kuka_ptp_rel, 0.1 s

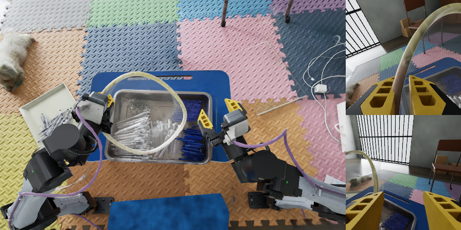R joints 72 77 99 -15 51 -10, 225 -113 325, 93 36 8, 36 -93 8, 59. L joints -53 83 121 -51 -36 8, 281 184 308, 95 -28 -17, -32 -91 -25, 12. Camera 4 -25 871, 36 4 -93, -3 -100 -5

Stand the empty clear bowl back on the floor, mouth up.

R: GRIP(60.0)
L: PTP_REL {A1 -2.41, A2 1.96, A3 1.18, A4 -0.26, A5 -1.48, A6 -2.97}
L: GRIP(0.3)
